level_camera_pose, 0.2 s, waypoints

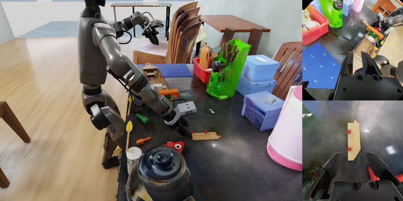R 144 486 546, 70 71 4, 5 1 -100, 60. L 27 293 1055, 42 58 -70, -70 -29 -66, 18. Camera 519, 0 54 84, 100 0 0
R536622387570571504505501400060 L507573514542558430430471434018

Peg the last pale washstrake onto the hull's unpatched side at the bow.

R537622386570571505506500400060 L507574514542558430431470434019
